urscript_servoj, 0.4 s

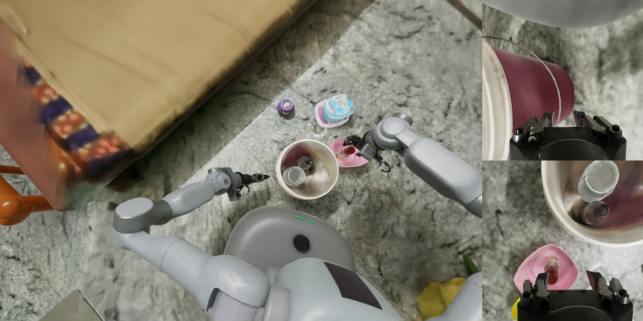R joints -150 -69 94 75 -4 15 -62, 519 -72 282, 0 0 -100, 31 95 0, 59. L joints 53 -22 33 -93 58 -15 -5, 309 209 134, 34 -62 -71, -34 62 -70, 30. Camera 213 280 1305, 11 5 -99, 33 -94 -1
servoj([-2.6141, -1.2083, 1.6323, 1.3151, -0.0718, 0.2697, -1.0878]) # right
rq_move(101) # right
servoj([0.9330, -0.3907, 0.5710, -1.6216, 1.0185, -0.2533, -0.0868]) # left
rq_move(175) # left

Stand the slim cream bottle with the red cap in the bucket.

servoj([-2.6841, -1.2077, 1.6110, 1.1977, -0.0951, 0.2839, -1.0335]) # right
rq_move(97) # right
rq_move(176) # left
